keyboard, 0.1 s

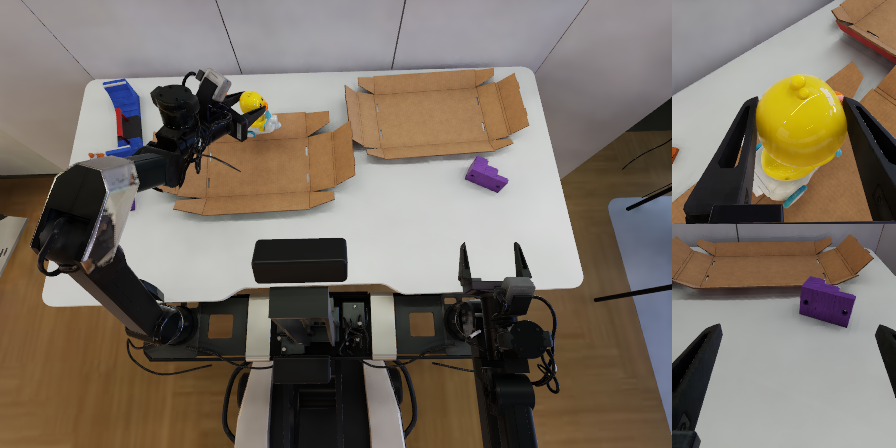R 294 687 172, 1 3 100, 100 0 -1, 96. L -178 660 483, 59 36 73, 78 -1 -63, 53. Camera 820, 0 95 31, 100 0 0

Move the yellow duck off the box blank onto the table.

L> d8 r1 w11 q2 x40
